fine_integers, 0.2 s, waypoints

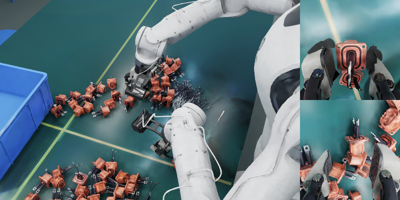R 533 -107 81, 23 20 -95, 97 6 25, 54. L 352 76 71, 35 -26 -90, -27 -95 17, 40. Camera 144 727 1001, 25 -65 -72, -93 -36 0
53256,-10691,8143,20816,22600,4810,5412,35183,7588,7119,28398,-3512,5681,4005

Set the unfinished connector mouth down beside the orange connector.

54157,-10933,7563,20324,22257,3719,5552,34782,8391,5556,29228,-4466,5394,2372
